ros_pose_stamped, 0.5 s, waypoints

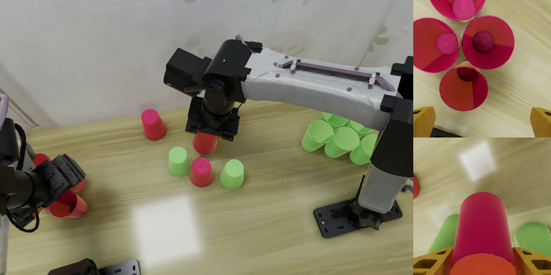R 248 -10 115, 3 12 -99, -43 -90 -12, 45. L 191 316 147, 21 1 -98, 45 -89 9, 77. Camera -5 61 713, 37 -10 -92, -25 -97 0
right_pose: {position: {x: 0.2483, y: -0.0104, z: 0.1146}, orientation: {x: -0.974, y: 0.220, z: -0.002, w: 0.063}}
right_gripper: {position: 0.0446}
left_pose: {position: {x: 0.1908, y: 0.3163, z: 0.1472}, orientation: {x: 0.966, y: 0.234, z: 0.106, w: 0.021}}
left_gripper: {position: 0.0772}

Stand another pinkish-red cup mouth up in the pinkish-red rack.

right_pose: {position: {x: 0.2308, y: -0.0234, z: 0.1814}, orientation: {x: -0.899, y: 0.143, z: -0.018, w: 0.414}}
right_gripper: {position: 0.0346}
left_pose: {position: {x: 0.1965, y: 0.2029, z: 0.1340}, orientation: {x: 0.908, y: 0.046, z: 0.280, w: 0.307}}
left_gripper: {position: 0.0876}
